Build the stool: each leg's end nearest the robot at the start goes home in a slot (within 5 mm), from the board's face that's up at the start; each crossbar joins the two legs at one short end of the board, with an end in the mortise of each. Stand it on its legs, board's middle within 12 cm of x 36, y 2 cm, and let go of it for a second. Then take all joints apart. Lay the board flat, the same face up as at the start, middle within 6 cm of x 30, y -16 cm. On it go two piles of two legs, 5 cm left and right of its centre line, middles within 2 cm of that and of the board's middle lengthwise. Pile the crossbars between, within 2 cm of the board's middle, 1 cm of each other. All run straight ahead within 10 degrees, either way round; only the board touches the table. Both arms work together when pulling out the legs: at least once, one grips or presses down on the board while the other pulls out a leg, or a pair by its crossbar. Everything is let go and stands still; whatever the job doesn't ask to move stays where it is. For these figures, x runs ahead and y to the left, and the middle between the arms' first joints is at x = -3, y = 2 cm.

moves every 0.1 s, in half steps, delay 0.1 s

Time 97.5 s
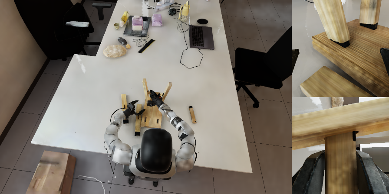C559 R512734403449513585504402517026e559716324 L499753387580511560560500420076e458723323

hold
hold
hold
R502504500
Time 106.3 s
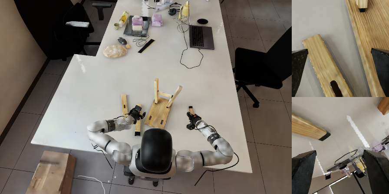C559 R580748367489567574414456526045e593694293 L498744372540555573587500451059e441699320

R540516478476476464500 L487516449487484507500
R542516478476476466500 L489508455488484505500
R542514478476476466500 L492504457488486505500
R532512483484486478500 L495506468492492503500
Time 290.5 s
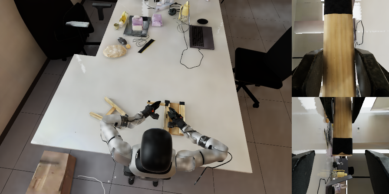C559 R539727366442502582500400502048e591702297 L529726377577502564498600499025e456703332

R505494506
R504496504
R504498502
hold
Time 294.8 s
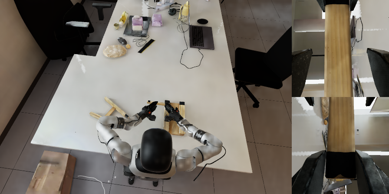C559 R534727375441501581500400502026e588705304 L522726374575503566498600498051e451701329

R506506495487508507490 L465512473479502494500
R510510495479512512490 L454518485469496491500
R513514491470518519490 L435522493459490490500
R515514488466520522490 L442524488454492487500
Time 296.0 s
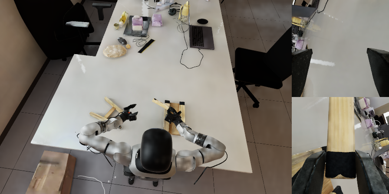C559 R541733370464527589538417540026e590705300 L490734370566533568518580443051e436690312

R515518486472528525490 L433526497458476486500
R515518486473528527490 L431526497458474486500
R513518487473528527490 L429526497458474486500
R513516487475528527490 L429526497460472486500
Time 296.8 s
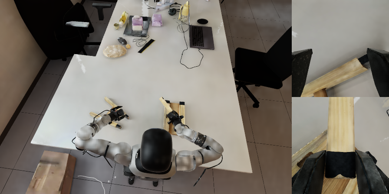C559 R546737366484546587574448541026e588709300 L469741370554556563544545422051e434686306

R512518485477534529490e488530499 L424524500465466488500
R514518484479534526490 L421524498463464490500
R517516486479534526490 L424522500465464490500
R514518484479534526490 L423520498467462489500
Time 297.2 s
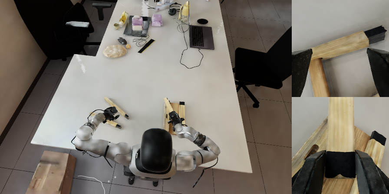C559 R548740364493554584589465530026e586713300 L458744370548565559559526424051e434686305

R512520485479534526490 L424520500469462489500
R511518485481534528490 L428522499469464489500
R511518485483534528490 L428522499469464491500
R512518485483536528490 L430520499469462491500
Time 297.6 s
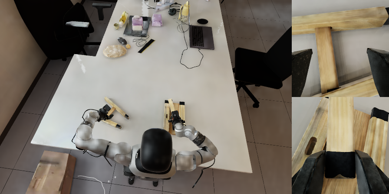C559 R551742362501563577598483512026e585716300 L445748370539575554575507435051e434686307

R511520485485534526490 L449512497479472494500
R508524483484534524490 L470506497490484497500
R506540481488526519490 L486502497498492498500
R502548482491518515490 L488500499
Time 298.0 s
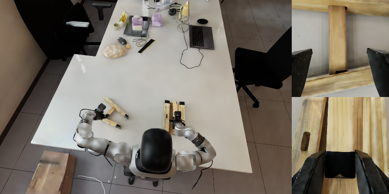C559 R552745359506569572600496495026e584719299 L440749369536579550581500442051e435687308

R503538488495510507490 L490500501
R499530494 L490502499
R495532492 L492502499
R495536490 L496504498
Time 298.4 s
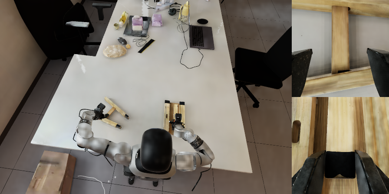C559 R553751358508572569599500489026e582722296 L439749370535578551582500443051e435687308

R497530492 L496502498
R497522492 L496502498
R495520494
R493520495
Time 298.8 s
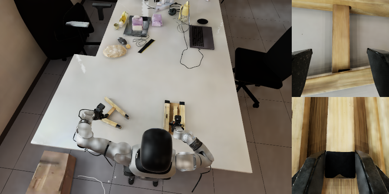C559 R553755357508572569599500488026e582724294 L439749370535578551583500444051e435687308

R495522494
R495524494
R495520494e491512489
R493514495
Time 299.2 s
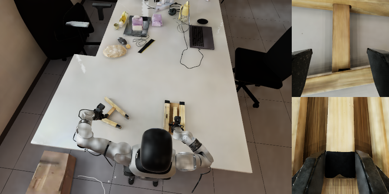C559 R553758357508572569599500488026e581725293 L438749370535578551583500444051e435687308

R495508494
R498504496
R498504496
R496504496
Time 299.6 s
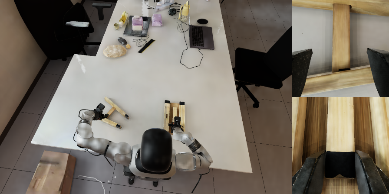C559 R553759356508572569599500488026e580726292 L438749370535578551583500444051e435687308

R496504496
R498504496
hold
hold
hold
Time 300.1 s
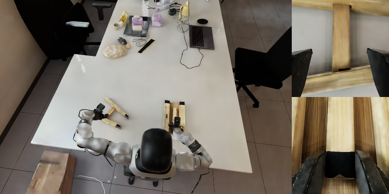C559 R553759356508572569599500489026e580726292 L438749370535578551583500444051e435687308

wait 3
R500498500500500500514
R500498500500500500507
R500488502502500500500 L502502500
R500480502 L502504502
R501462512514500499500 L505512506
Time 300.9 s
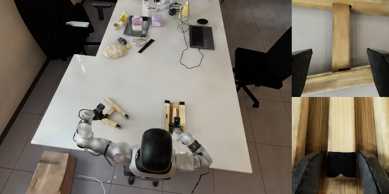C559 R552758356508572569599500489033e580726292 L439750370535578551583500444051e435687309

R504450518522500498500 L507518511
R505440528536500496500 L508524515
R510434535544502495500 L508528519
R509454527532502497500 L510534521500496502500
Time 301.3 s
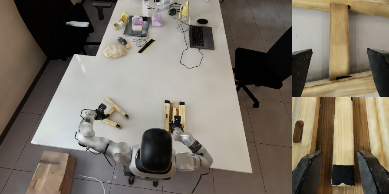C559 R552751359508562578599501490032e581725292 L441753371536578551582499443051e436690311

R508474515518502496500 L510534523
R505490506 L502520516
R504494502 L499516514
L501516514
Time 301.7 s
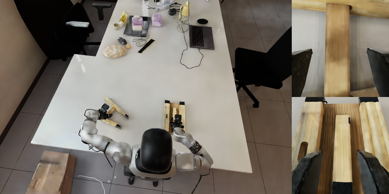C559 R553746361509553584599500489032e581725291 L443759374535579551583499444051e437694315

L505518514
L501510512
L499506510
L501506512
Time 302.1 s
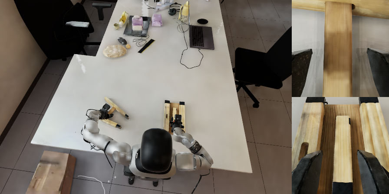C559 R553746361509553584599500489032e581725291 L444762376534579551583499445051e439696317

L505508512502498500500
L505510512
L503510512
L503506510
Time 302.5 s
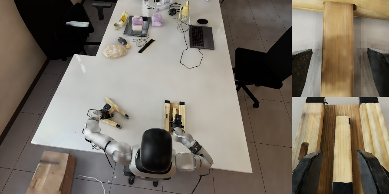C559 R553746361509553584599500489032e581725291 L445765377534579551584499445051e440698318

L499498508
L498498502
L498498504
L500496504
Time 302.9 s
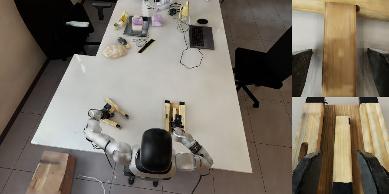C559 R553746361509553584599500489032e581725291 L445765378534579551584500445051e440699319

L500496502
hold
hold
hold
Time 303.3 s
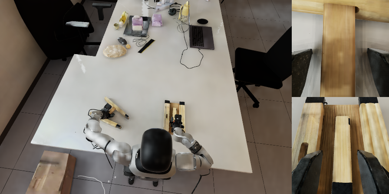C559 R553746361509553584599500489032e581725291 L445765378534579551584500445051e440699319

hold
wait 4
R489474507500496502468 L498500500500498500460
R477446514500492502468 L500502500500498500460
R475454511498490502482 L500500500500500500462
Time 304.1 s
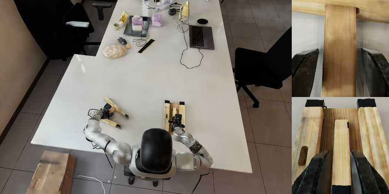C559 R553743363509551585599500489010e581725292 L445765378534579552584500446032e440699319

R471476507498480504500 L500500500500500500475
R467488509502472504500 L500500500500500500475
R458488518507464505500 L500484500500500500475
R454494521509460507500 L500468500
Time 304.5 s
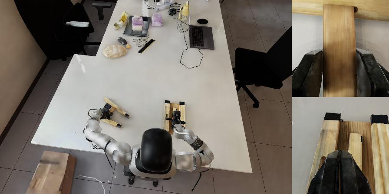C559 R546737365494550586600503505000e582722296 L445765378533579552584500446026e440698318

R458498522511460505500 L508448501502506504490
R458498522511458505500 L518438500505512506490
R458498522509458505500 L534448499509522511490
R458498522511458505500 L546464495510530515490
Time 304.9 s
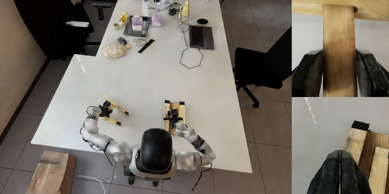C559 R539737368473545585596505527000e583721297 L446755379534578553583503444026e438692316

R458500522511460505500 L560474498512536517490
R458500520511460505500 L558474498514536519490
R458498522511458507500 L556474498516536520490
R456496521509458507500 L556474500518538520490
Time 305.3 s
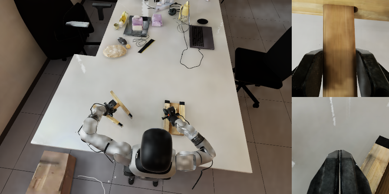C559 R532737371451539578586506551000e583719300 L455750378536577552570515430026e438688315

R458498522509460507500 L558474500518538520490
R458498520511458507500 L559474502518538520490
R458498520511458507500 L559472502518538520490
R460498520511458505500 L559472502518538520490
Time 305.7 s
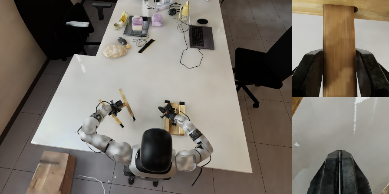C559 R524736374431532565570506571000e580719305 L464745378538577552551529419026e438686315

R460498520511458505500 L561472502520538518490
R462500520511460505500 L562472502520538518490
R462500518509462505500 L564472501520538518490
R455498517509462505500 L565468503522538518490
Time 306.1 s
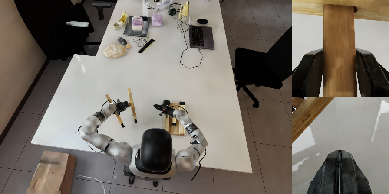C559 R515736377414525545547503588000e573719314 L474741378541576551527543414026e439684316

R443504510506472503500 L565468503522538518490
R432510503506480503500 L565466505522538518490
R433502495504488502500 L547476503515526512490
R437490496502494502500 L526486503511514505490
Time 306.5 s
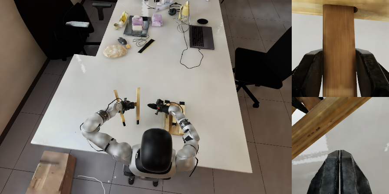C559 R505738378408522533534502594000e565719320 L482737378543575550507553415026e440683318

R453486497 L512492503506506501490
R455486495 L512490503506506499490
R461480490502494502500 L526488499504510496490
R458472484505490506500 L540484494503514494490
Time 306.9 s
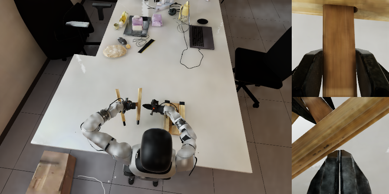C559 R498737377408521532533502594000e562719321 L484736378544575550503555416026e441683318

R460468478505486510500 L547484491503516492490
R457464474505482512500 L557482486503520488490
R459466476505484512500 L551482489503518490490
R461468476505484510500 L549484489503516490490
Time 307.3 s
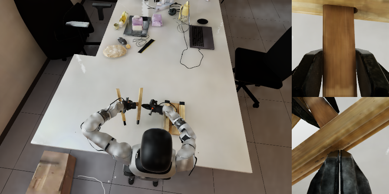C559 R497736376408521532533501594000e562719321 L484736379544574550503555416026e441683318

R472476487503490508500 L534488495503512494490
R483484494502494504500 L520492498504506498490
R496490500502498500500 L508496501502502500490
R505496506500500500500 L500498504502500502490
R507498507500502498500 L496498504e498508498
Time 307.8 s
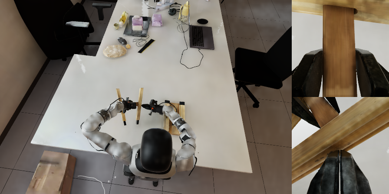C559 R497736376408521532533501594000e562719321 L484736379544574551503555417026e441683318

R513496507 L498498504e498508500
R515492507 L501494506
R515490505 L503490508
R510490503 L502494504
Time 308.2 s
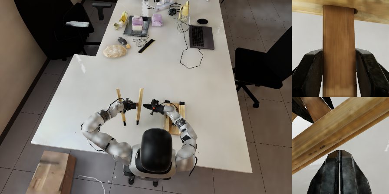C559 R500737377408523533534500594000e563719321 L484736378544575550503554416026e440684318

R513488505 L502494504
R513486507 L504494504
R513486507 L502496502
R507486505
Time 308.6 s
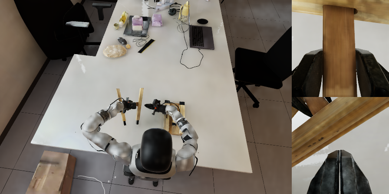C559 R503737377409524533534500594000e564718321 L484736379544574550503555417026e440684318

R500486504
R498486502
R496486502
R496486502
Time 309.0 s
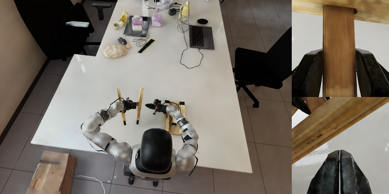C559 R504737378409524533534500594000e564718320 L484735379544574550502555417026e440684318

R496488502
R496490502
R496492502
R498494502
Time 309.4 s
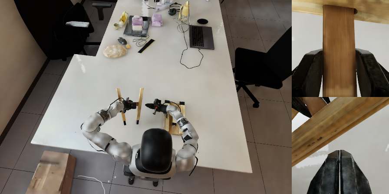C559 R503736378408523533534501594000e565718321 L484735379544574550502555417026e440684318

hold
hold
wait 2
R525492493497500494540 L502500500502500502490
R551486487495502486540 L502500502504502504490
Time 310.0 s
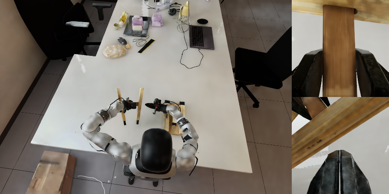C559 R504736378408522533533500594005e565717320 L484735379545574551502555417026e440684318

R568482481492502481540 L504504502509510511490
R566482477490502481528 L506506503514518515490
R566484479488502481515 L512508503518526520490
R566480479490502483506 L516508502520530522490
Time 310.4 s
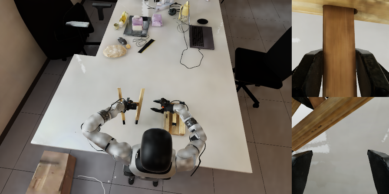C559 R517732375412535533535500594057e575712317 L485736379544573552491561422026e441684319

R558480480490502483500 L512506503523532524490
R558482482490504481500 L514502503523532524490
R547482485490504479500 L514496503525532524490
R541484488490504477500 L515492505525532524490
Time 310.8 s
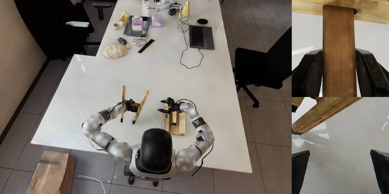C559 R526729372417545532536500593058e581706315 L487736379543572554472568432026e441684320

R533486489488504477500 L514492503525532526490
R527492487485506475500 L517494504523532526490
R523492488485506475500 L515496505523530526490
R525492489487506475500 L516498502523530526490
